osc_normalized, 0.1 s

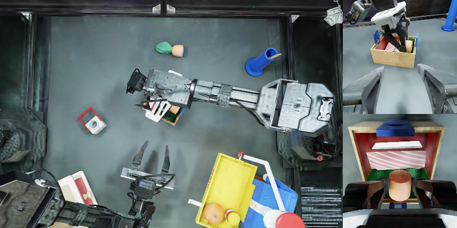R 106 -30 39, -12 -22 -97, 88 -48 0, 35. L -21 20 77, 95 -26 -15, -26 -97 2, 51. Camera -7 3 835, 11 -4 -99, -1 -100 4

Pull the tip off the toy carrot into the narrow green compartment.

[0.000, -0.001, -0.013, 0.000, 0.000, 0.000, 0.39, 0.000, 0.000, 0.000, 0.000, 0.000, 0.000, -0.55]
